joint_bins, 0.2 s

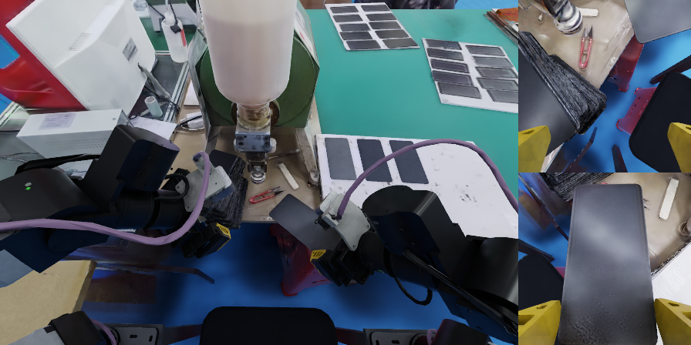R joints 45 55 39 -38 -1 -4, 182 -124 136, 40 43 -81, 75 -66 3, 71. L joints -37 68 53 -41 12 16, 223 101 166, 31 -49 -82, -84 -55 1, 91. Camera 58 5 561, 54 2 -84, 2 -100 -1

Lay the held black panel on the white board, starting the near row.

141 129 123 132 154 159 173 130 128 129 127 117 112 246
